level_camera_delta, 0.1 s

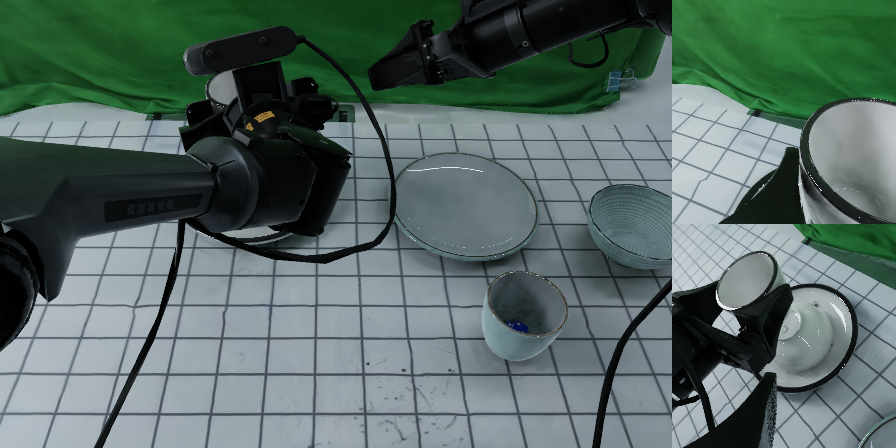R 78 318 492, -75 60 27, 58 41 70, 98. L -90 357 492, -33 34 88, 94 -2 35, 75. Camera 505, 1 74 67, 100 -1 0

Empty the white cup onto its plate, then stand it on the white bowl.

R514508492500500491459 L505506500500500500460
